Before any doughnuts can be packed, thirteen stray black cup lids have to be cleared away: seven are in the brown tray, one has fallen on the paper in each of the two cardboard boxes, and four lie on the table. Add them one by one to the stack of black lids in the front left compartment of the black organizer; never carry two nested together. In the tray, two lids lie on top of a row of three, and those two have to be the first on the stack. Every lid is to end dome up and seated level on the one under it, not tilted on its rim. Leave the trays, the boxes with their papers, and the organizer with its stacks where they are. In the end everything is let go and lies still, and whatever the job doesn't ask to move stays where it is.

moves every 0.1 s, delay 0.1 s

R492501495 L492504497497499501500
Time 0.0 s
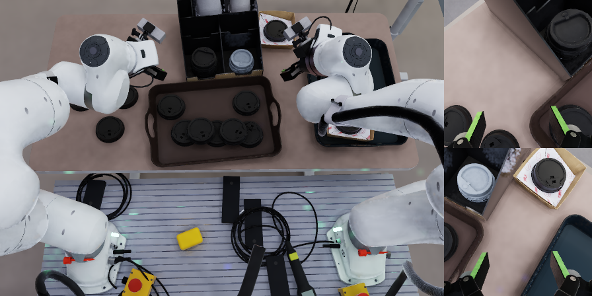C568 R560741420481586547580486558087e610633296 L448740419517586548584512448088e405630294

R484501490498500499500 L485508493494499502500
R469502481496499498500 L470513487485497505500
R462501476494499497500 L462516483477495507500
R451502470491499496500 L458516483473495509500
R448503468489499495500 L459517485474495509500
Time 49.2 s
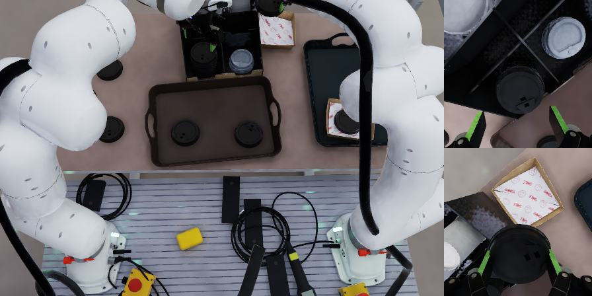C568 R538721460496600500585503448075e588654350 L485731434499600501584501446087e424641331

R467502474501465499490 L446515501
R467504472501465499490 L442520501
R467507473501465499490 L440521500500501499500
R468509474501465499490 L440520501
R466514473500465499490 L440519501
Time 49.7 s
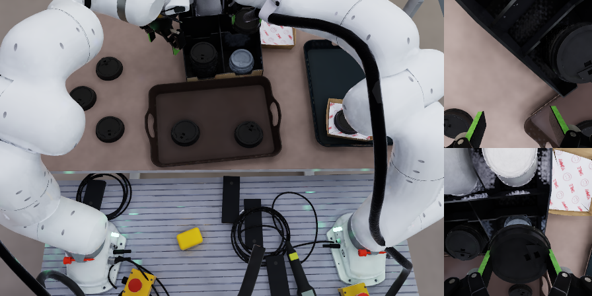C568 R520723444498600500599502513075e586650343 L455738434499600500584501446087e416637325

R464518472500465499490 L440520501500501499500
R463521471501468499490 L440520501
R462522470501470500490 L440520502
R471516476500479500490 L445518502500501499500
R480511485500488500490 L449517501
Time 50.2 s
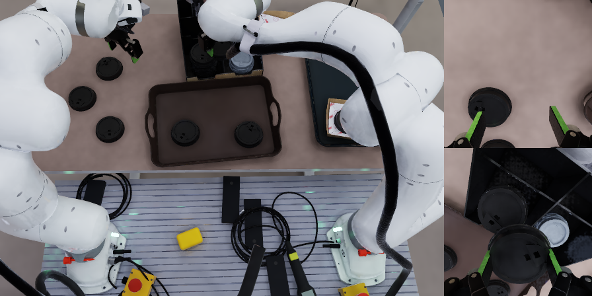C568 R501732428500600500574500567075e582649340 L422749433499600500584500445087e410635323

R493505496500495500490 L465512502
R498503500 L475510502
R501500501 L491505502
L498502502
L502500502
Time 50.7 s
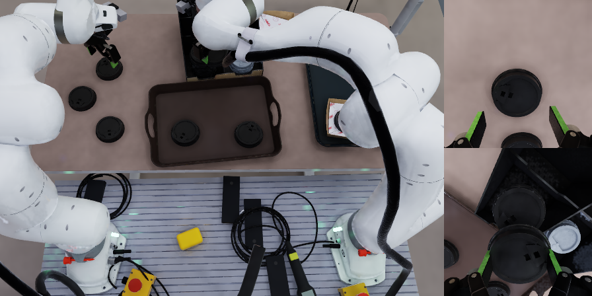C568 R497734425500600500569500572075e581649339 L407753433500600499583500445087e407636324

L501500502
hold
hold
hold
hold
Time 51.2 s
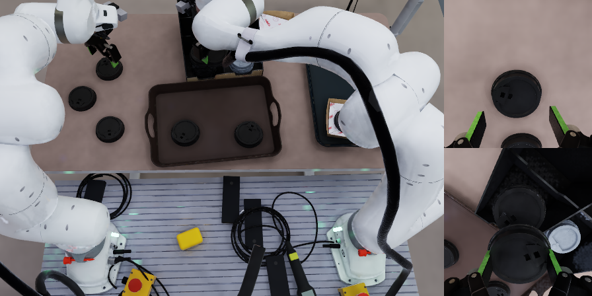C568 R497734425500600500569500572075e581650340 L408753433500600500583500444087e407636325

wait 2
R490502510 L500509500501502500500
R481505520500499500490 L500517499500504500500
R478510524 L500525499
R481512522500498499490 L500525500
R491510511 L500519501
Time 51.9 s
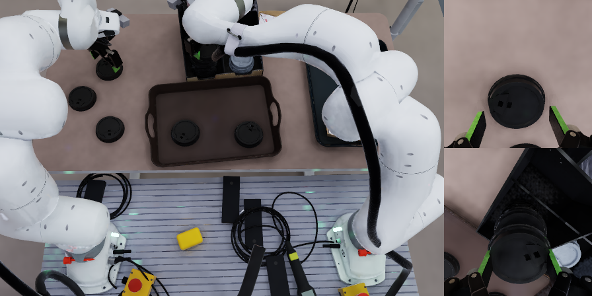C568 R490738432499600500568501573075e576657346 L407761433500600499581500442087e407637328

R497510503 L500514499
R502510500 L500504500501500500480
R501508501 L500499500501500500480
R501506501501501500514 L501498499500500500482
R501504501501501500512 L501498498500500500491
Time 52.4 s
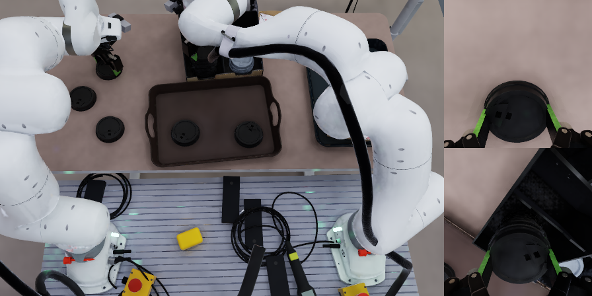C568 R488743434500600500567500574075e573661348 L407765434500600500581500442075e408638330

R501501500500500500512 L501499498500500500492
L500499499500500500492
R501490500
R500481500
R505475491
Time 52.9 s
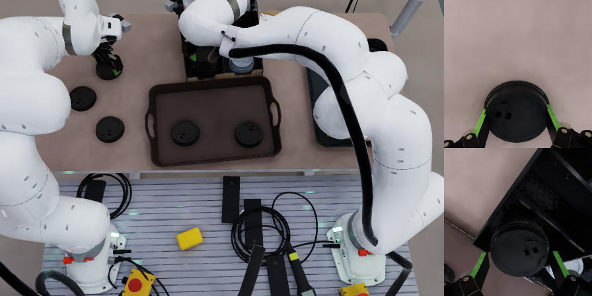C568 R488741434500600500568500574087e574660347 L407765433500600500581500442075e408638330

R509477482
R519494465500501500500
R525508454501502500500
R531519446501503501500
R531518444501503501500
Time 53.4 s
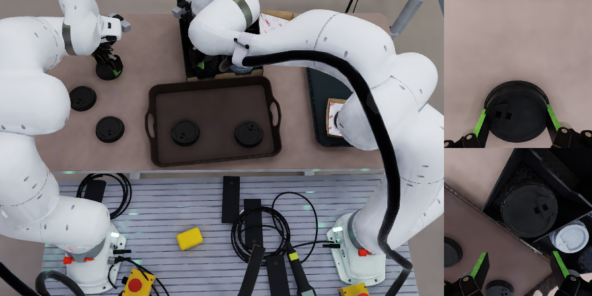C568 R497736419501600500569500573087e582648336 L408765433500600500581500442075e408638330

R532518444501503501500
R531519443501503501500
R531519443501503501500
R531518444501503500500
R528516448
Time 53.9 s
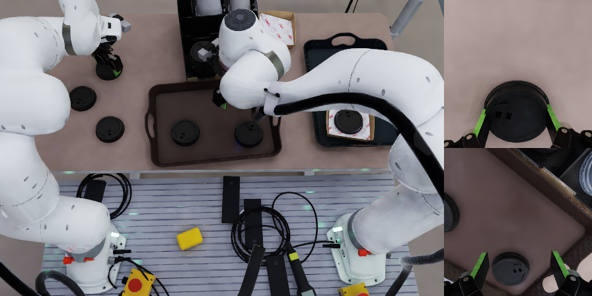C568 R514746390500600500572500569087e596636314 L408765433500600500581500442075e408638330

R526515452500502500500
R520511466
R514508476
R505504489
R502502496
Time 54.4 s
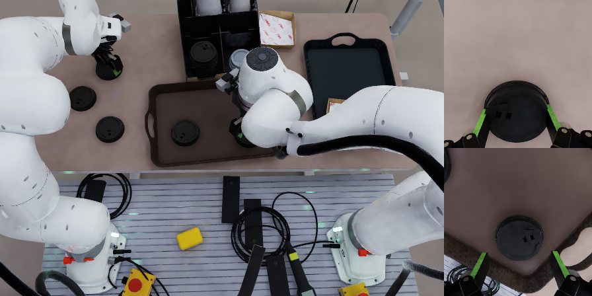C568 R525751371500600500574500568087e604633299 L407765433500600500581500442075e408638330

hold
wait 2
R500511501 L500490500
R499519503501501500500 L500479500
R499527503 L504462499
R500527502 L509453499
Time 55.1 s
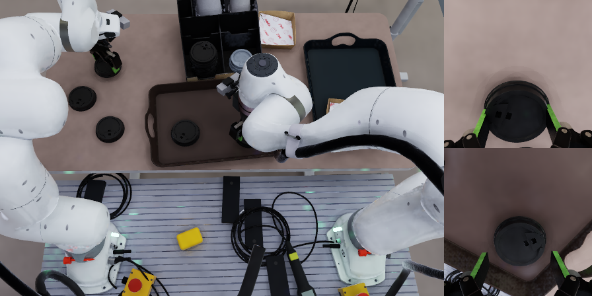C568 R525757371500600500574500567087e603633301 L408759433500600500581500442075e407637327

R500520500 L527460496
R500514501 L541472494500499500490
R500504501500500500480 L558486492
R501499500500500500480 L564488491500498500490
R501497500500500500482 L568488490
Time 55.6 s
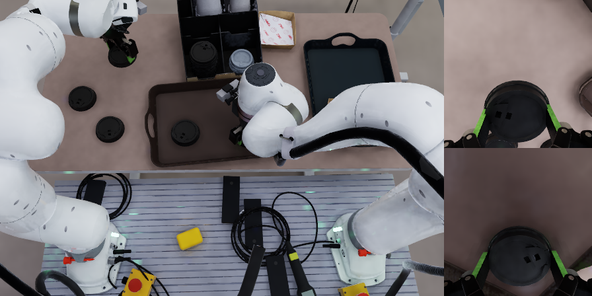C568 R524765372500600500575500567080e600634306 L428743430500600501582500443075e410634319

R501498500500500500491 L567488490
R500500499500500500492 L566489491499498500490
R500500500500500500492 L567489492
L564489493
L560490493500499500490
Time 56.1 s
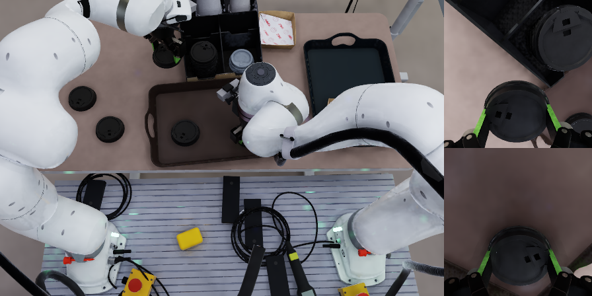C568 R524764372500600500575500567075e600634305 L464736425500600500583500445075e416635320

L543493496
L530496498
L512499501
L504500501
hold
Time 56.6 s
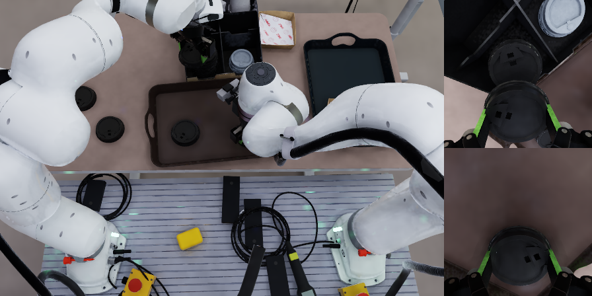C568 R524764372500600500575500566075e600634305 L481733424500600500584500445075e421637324

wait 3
L509503511
L517505522
L520510527500499500490
L517512523
L509510512
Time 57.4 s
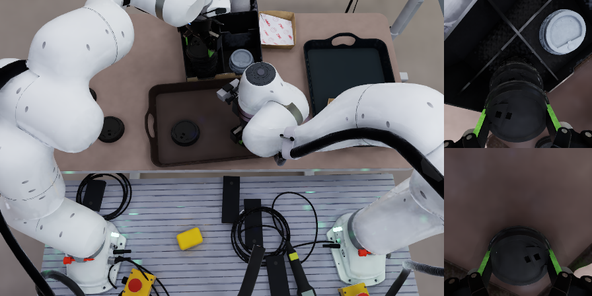C568 R524764372500600500575500566075e600634305 L487737432501600500584499446075e424641331

L503510504
L499510499
L500509500
L500506500500500500514
L500504501500500500512
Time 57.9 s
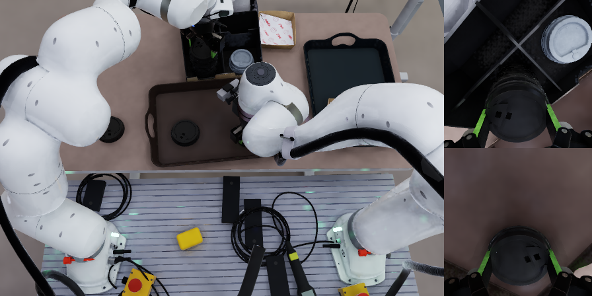C568 R524764372500600500575500566075e600634305 L488741434500600500584500446075e426644335

L500502501500500500512
L501500501
L501489501
L501479500
L490475492
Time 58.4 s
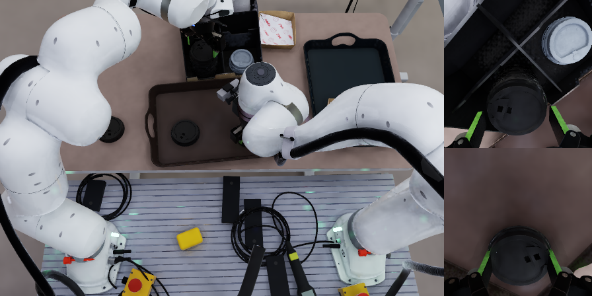C568 R524764372500600500575500566075e600634305 L489740434500600500584500446087e425643334

L481478485500502500500
R500489500 L463495472500504500500
R500479500 L452508464500506499500
R499462504 L446518458500508499500
R497454508 L446517459501509499500
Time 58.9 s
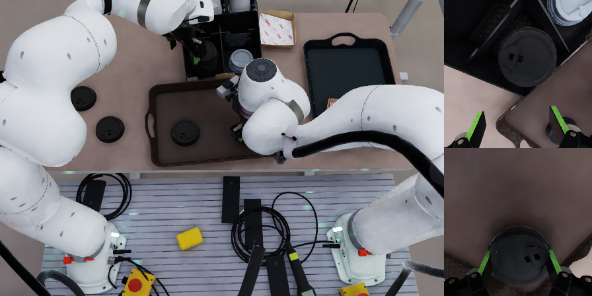C568 R524758372500600501575500566075e601633304 L472735422499600499580500440087e418636320

R488460525499498500490 L447515460501510499500
R482470539 L447516460501510499500
R475482556499498499490 L446516459500510499500
R472485562500497499490 L447516459500510499500
R470483562500497499490 L447515460501510499500
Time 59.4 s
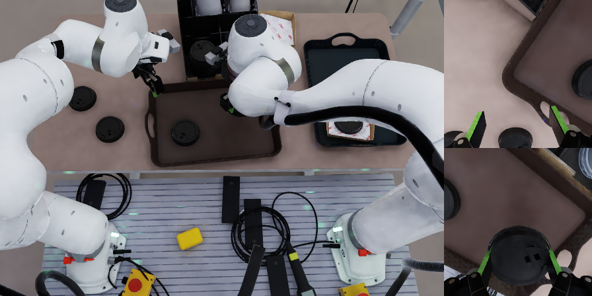C568 R515741391499600501573500569075e598635311 L444744399499600499567500426087e406631296

R471483561499497499490 L445516461501509499500
R473483559499497499490 L449515463501507499500
R474485556 L452514465501506500500
R481488540 L465510475501505500500
R486491528500499499490 L476507482
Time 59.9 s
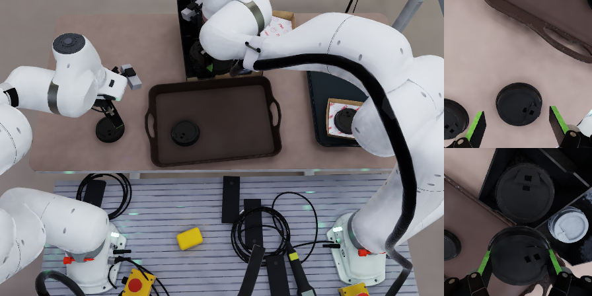C568 R500734420499600500570501571075e585645334 L418752379500600500556500417087e398633274

R494495512 L490503494
R499498503 L497501498
hold
hold
hold
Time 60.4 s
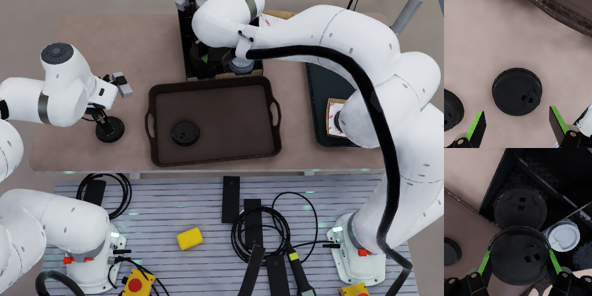C568 R497732425499600500569501572075e582649339 L414753376500600500555500416087e397635269

hold
hold
hold
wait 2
R490503511 L501509500500501500500
R481505521500499500490 L503518501
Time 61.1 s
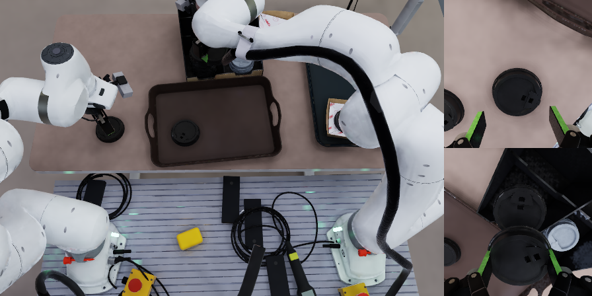C568 R497732426499600500569500572075e581650340 L414753376500600500555500416087e397635269

R476510525 L502528501
R480512522499499499490 L501529501
R490510511 L499521501
R497510503 L499514501
R501509500 L499505501500500500480
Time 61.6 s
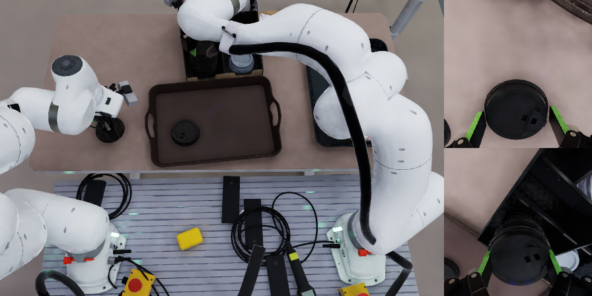C568 R488738434500600500568500573075e573661348 L415765376500600500554500416087e399632278

R500508500 L500501500500501500480
R500506500500500500514 L500499500500501500482
R500505501500500500512 L500499499500500500491
R500502501500500500512 L499500499499500500492
R500500501 L499500499500500500492
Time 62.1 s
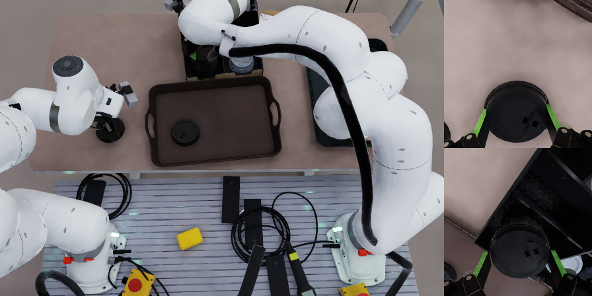C568 R488741434500600500568500573085e573660348 L415765377500600500554500416075e399632279

R500489501
R500479500
R512473493
R524476487
R545492478499501501500
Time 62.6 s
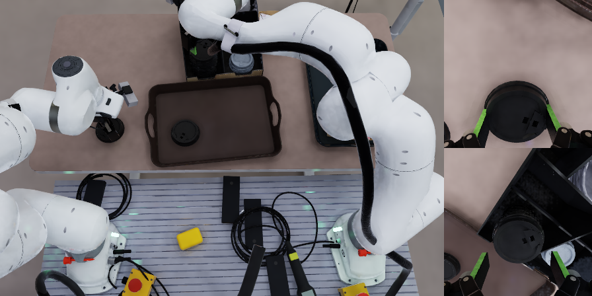C568 R491733433501600500568499573087e576657345 L415765376500600500554500416075e399632279

R556505473500503501500
R563514468500503501500
R561512467500503501500
R561510468500503501500
R562511469500503501500
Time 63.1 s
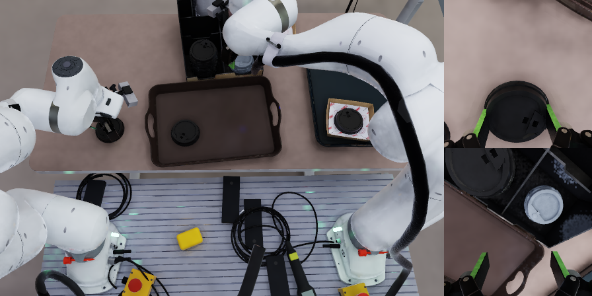C568 R522735419501600500572500569087e593640326 L415765376500600500554500416075e399632279

R561512468500504501500
R561511468500504501500
R560511469501503501500
R561510469501503501500
R561511469500504501500
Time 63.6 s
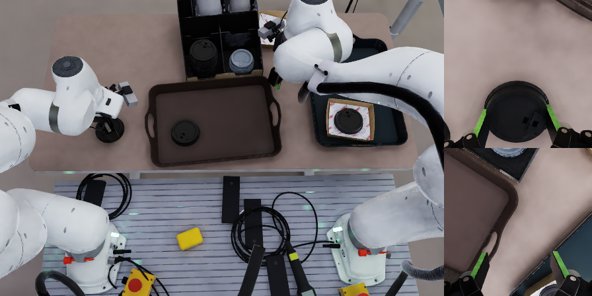C568 R556740404500600500577500564087e607633302 L414765376500600500554500416075e399632279

R561510469500504500500
R561510470500503500500
R562510470501502500500
R559509472501502500500
R555509474500502500500
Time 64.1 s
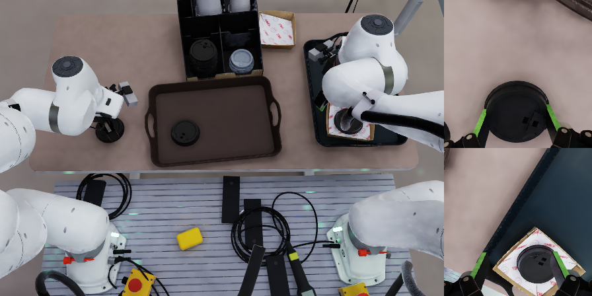C568 R589746389500600500581500558087e616635280 L414765376500600500554500416075e399632279

R540507481
R529504487
R512501495
R504500498
hold
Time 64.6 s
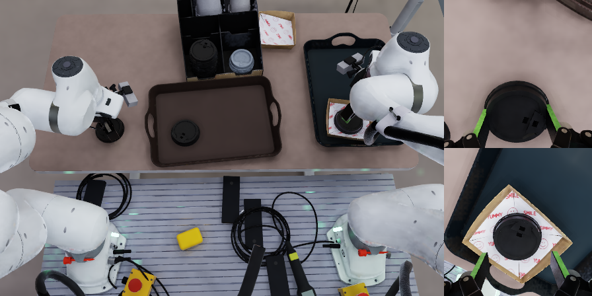C568 R605748381499600500582500557087e618639269 L414765376500600500554500416075e399632278

hold
R498508501500501500500 L500491500
R495517501500502500500 L500481500
R495526500 L503464501
R497527500 L505454503499499500490
R500520501 L519458511499496500490
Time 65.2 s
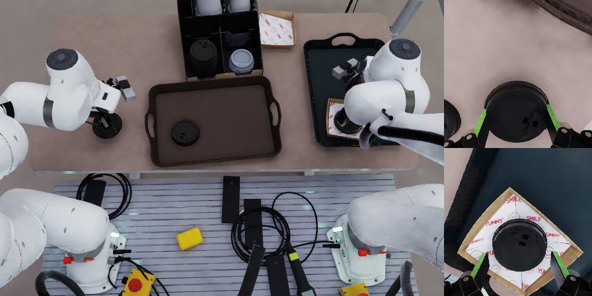C568 R603756381500600500583500556087e617637273 L415755377500600501554501416075e398633273

R500514501 L531467518499495500490
R501505501500501500480 L547482528498493500490
R500500500500501500480 L553487534498491500490
R500498501501500500482 L556489538499490500490
R500498500500500500492 L557488536499489500490
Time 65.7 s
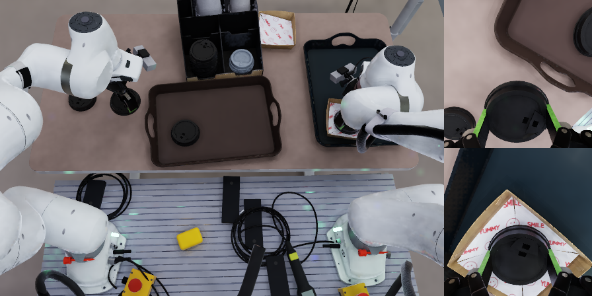C568 R603761382500600500583500555075e617636278 L434742391500600501564501423075e401632282

R501499499500500500492 L556487535499489500490
R501500499500500500492 L557488537499489500490
L557489537499489500490
L556489536498490500490
L552489534499492501490
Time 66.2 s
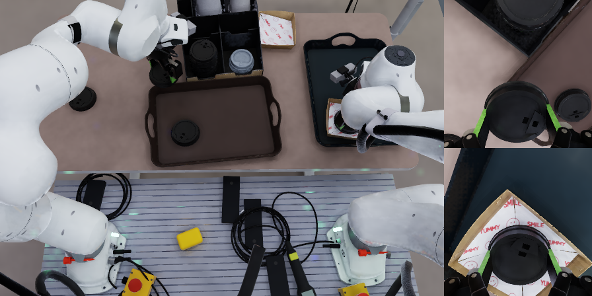C568 R603760382500600500583500555075e617636277 L462735411501600501579500438075e412631306

L549489532499493501490
L536492523499495500490
L525495516
L511498506
L506500500
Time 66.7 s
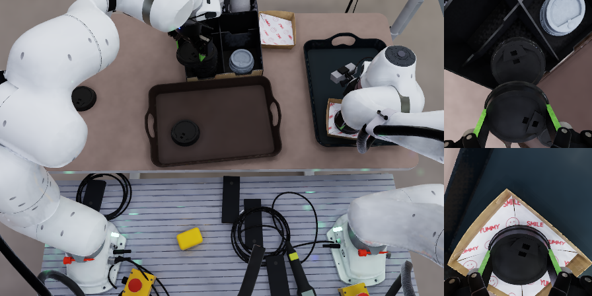C568 R604760382500600500583500555075e617636277 L480731424501600501584500445075e420637323

L502501498
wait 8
L509502511
L517504522
L520509527500499501490
L517511524
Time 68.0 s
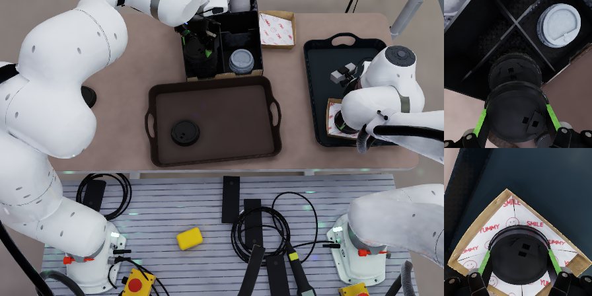C568 R604760382500600500583500555075e617636277 L486733429501600500584499445075e422639328

L508510512
L501511503
R500491500 L497510499
R500481500 L499509500
R494467502 L499505500500500500514
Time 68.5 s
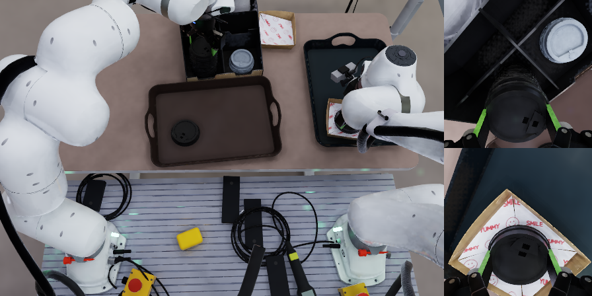C568 R604758382500600501583500555075e617637276 L489739434500600500584500446075e426644335

R488461505 L499504501500500500512
R469468513499499500490 L500501501500500500512
R454478519499498500490 L500500501501500500505
R442489524499497500490 L500490501
R440491527499497500490 L499480500
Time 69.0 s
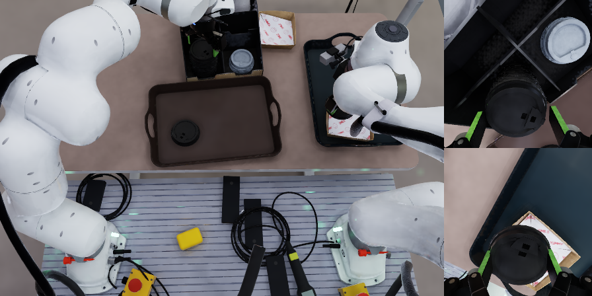C568 R589743387500600501582499558075e617637276 L489740434500600500584500446087e425644334

R440490528499497500490 L488474496
R439490528499497500490 L478477493
R440490527499497500490 L458494489
R440490527499496500490 L445507485499501499500
R440490527499496500490 L437516481500502499500
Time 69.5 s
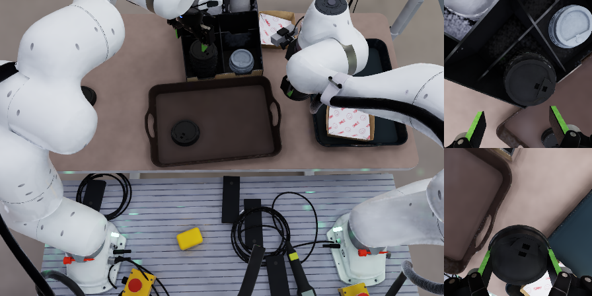C568 R557738400500600501577499563075e608633297 L477731431499600500584501446087e421639327

R440491528499496500490 L437516481
R441491528499496499490 L438515481501502499500
R440490528499497499490 L437516482500503499500
R440489528499497499490 L436516482
R441490528499497499490 L438515482501502499500
